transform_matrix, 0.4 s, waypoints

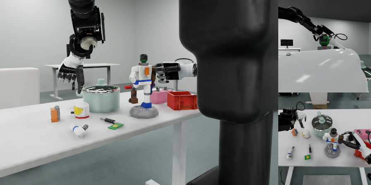R 377 -68 189, 22 92 34, 97 -24 0, 25, tips -67 133 179, -67 174 195, -65 125 142, -84 131 131, -103 137 119. L 560 185 105, 5 -25 -97, 100 -6 7, 57, tips 37 102 195, 39 190 209, 45 124 155, 66 127 146, 87 134 139. Camera -271 556 254, 75 -64 -18, -65 -76 0
right matrix: -0.081 0.972 0.221 0.377 -0.327 -0.236 0.915 -0.068 0.941 0.002 0.337 0.189; gripper: 0.025; thumb: -0.067 0.133 0.179; index: -0.067 0.174 0.195; middle: -0.065 0.125 0.142; ring: -0.084 0.131 0.131; little: -0.103 0.137 0.119
left matrix: 0.076 0.996 0.055 0.560 0.967 -0.061 -0.246 0.185 -0.242 0.072 -0.968 0.105; gripper: 0.057; thumb: 0.037 0.102 0.195; index: 0.039 0.190 0.209; middle: 0.045 0.124 0.155; ring: 0.066 0.127 0.146; little: 0.087 0.134 0.139

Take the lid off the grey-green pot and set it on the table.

right gripper: 0.000
left matrix: -0.122 0.982 0.141 0.581 0.694 0.186 -0.696 0.090 -0.710 0.013 -0.704 0.144; gripper: 0.056; thumb: 0.037 0.103 0.195
